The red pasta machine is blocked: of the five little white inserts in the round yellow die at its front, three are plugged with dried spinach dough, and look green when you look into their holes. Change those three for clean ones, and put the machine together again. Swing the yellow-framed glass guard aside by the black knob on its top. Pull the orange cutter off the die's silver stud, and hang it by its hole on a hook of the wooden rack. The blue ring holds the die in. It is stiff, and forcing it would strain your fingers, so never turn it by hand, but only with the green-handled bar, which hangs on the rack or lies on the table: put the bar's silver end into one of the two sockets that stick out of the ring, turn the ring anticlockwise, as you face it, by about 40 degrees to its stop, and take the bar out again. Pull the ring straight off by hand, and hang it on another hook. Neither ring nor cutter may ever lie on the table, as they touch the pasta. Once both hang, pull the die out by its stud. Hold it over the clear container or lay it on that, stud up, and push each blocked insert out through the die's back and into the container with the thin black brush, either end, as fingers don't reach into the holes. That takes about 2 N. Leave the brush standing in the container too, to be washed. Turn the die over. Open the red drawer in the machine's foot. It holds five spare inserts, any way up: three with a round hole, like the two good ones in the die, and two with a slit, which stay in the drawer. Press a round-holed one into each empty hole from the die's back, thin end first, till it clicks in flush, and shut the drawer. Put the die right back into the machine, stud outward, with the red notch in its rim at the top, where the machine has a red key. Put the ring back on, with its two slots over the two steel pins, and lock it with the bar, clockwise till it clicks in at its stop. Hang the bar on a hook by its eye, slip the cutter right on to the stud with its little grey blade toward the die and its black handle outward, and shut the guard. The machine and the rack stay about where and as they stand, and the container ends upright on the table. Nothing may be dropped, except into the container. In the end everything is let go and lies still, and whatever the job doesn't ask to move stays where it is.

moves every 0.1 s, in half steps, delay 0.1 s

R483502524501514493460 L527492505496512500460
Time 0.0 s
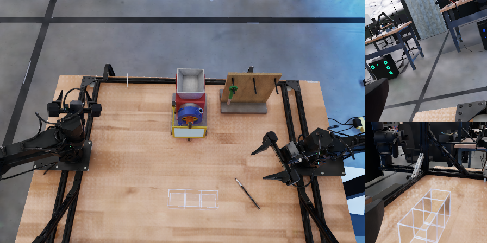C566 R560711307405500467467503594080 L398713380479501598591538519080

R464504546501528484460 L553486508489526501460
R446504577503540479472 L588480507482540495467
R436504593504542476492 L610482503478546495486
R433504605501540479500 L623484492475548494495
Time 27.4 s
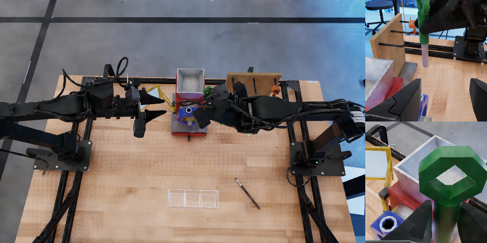C566 R521686358461551577586490551015 L486679344595526516517498401033

R575598513501550502490
R571598524503546505490
R564590536502540508490
R558580543503534510490
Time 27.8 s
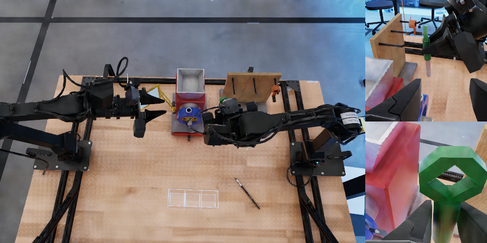C566 R536705361488550586598491518015 L486679344595526516517498401033

R548560544502524513490
R539546539502516513490
R527528529503510510490
R518518520501506506490
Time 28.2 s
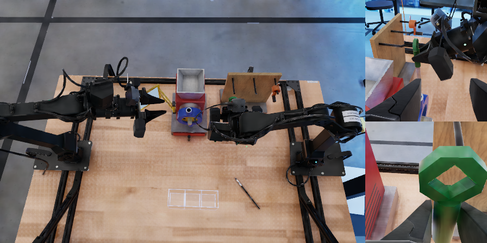C566 R545716369498548588600499503015 L486679344595526516517498401033

R507508510
R504502503
hold
hold
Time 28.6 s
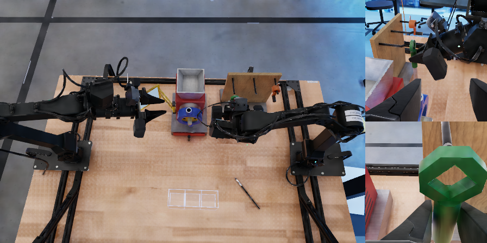C566 R547718371499548588600501501015 L486679344595526516517498401033

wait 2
R499498516504504500490
R501502530509508500490
R501502539507506501490
R500502542
R498504543
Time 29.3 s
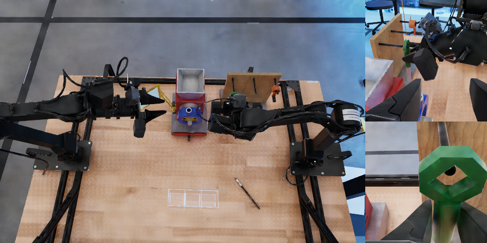C566 R547718377502544590600501497015 L486679344595526516516498401033

R498504543
R499506531
R500510518
R501508506
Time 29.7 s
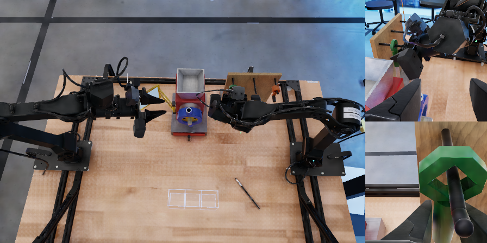C566 R547719384502544590600501498015 L486679344595526516516498401033

R501504502
hold
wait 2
R502502499502500499515
R500500500502500499515
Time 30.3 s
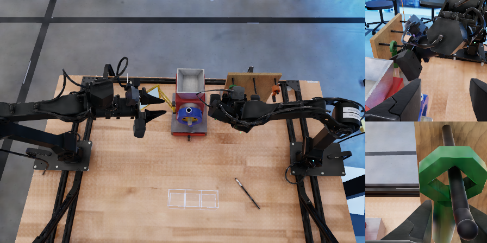C566 R547720384502544590600501498015 L486679344595526516516498401033

R500490478499500498513
R498478454
R486480425496496497500
R472484409494492496500
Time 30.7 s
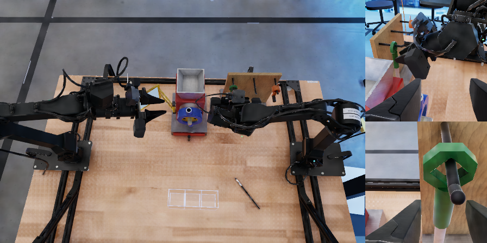C566 R546718378502545589600499498029 L486679344595526516516498401033

R452478401494484492500
R439474401497480490500
R421466409502470495500
R413464420505464496500
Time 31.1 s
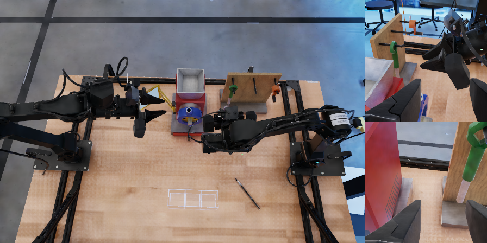C566 R536713359494547588599495510029 L486679344595526516516498401033

R403462447505462496500
R398464463505460497500
R412470491504466498500
R427478509500470500500
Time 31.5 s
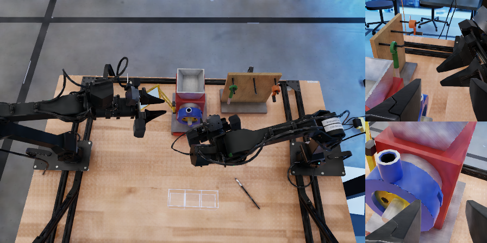C566 R517706349472545585593492535029 L486679344595526516516498401033

R451486519498480501500
R468492517500486500500
R486496507501494502500
R496500502
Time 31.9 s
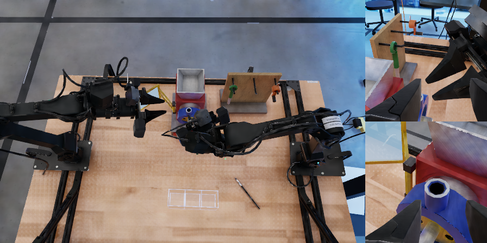C566 R508704352461546580588492547029 L486679344595526516516498401033

hold
hold
hold
R491508518
R482522533502500504500
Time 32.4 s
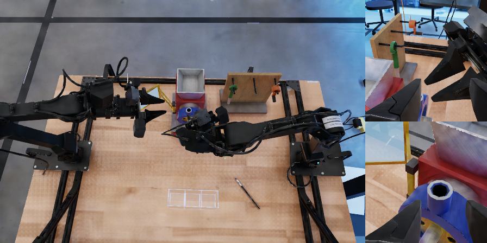C566 R507704352461546580588492548029 L486679344595526516516498401033

R482522531
R486518522504498503500
R492506511
R496502502
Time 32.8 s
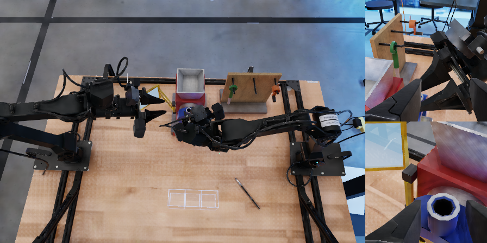C566 R504708357459544580588493548029 L486679344595526516516498401033

hold
hold
hold
hold
